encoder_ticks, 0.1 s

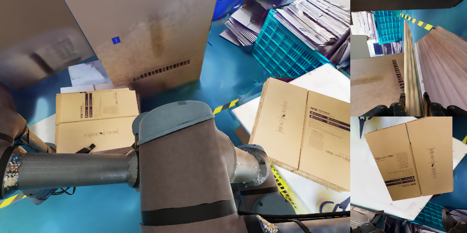R joints 44 -127 109 -95 -71 -41, 373 -301 444, 49 -3 -87, 2 100 -3, 88. L joints 224 -31 103 -92 -137 84, -201 529 -127, 97 5 -24, -24 15 -96, 29. Camera -125 20 756, 35 27 -90, 60 -80 0
2547,606,3293,968,1243,1578,88,4593,1691,3216,999,490,3009,29

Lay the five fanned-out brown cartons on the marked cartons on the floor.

2547,606,3293,968,1243,1578,88,4593,1699,3210,996,491,3008,0
